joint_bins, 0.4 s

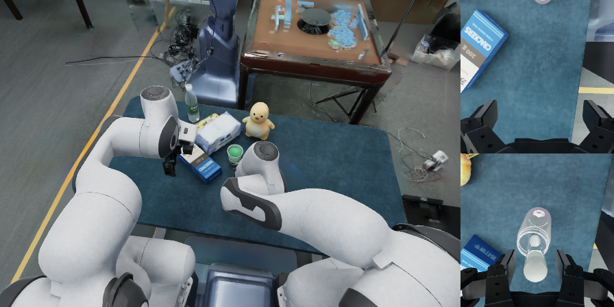R joints 21 -23 23 -160 27 148 67, 304 30 201, 10 21 -97, -100 3 -9, 41. L joints 0 -41 1 -154 0 112 44, 327 249 312, 0 -1 -100, -100 -1 0, 85. Camera -137 31 1098, 56 3 -83, 10 -99 3

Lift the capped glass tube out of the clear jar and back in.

128 139 130 128 130 140 127 123 128 128 128 128 128 128 128 255
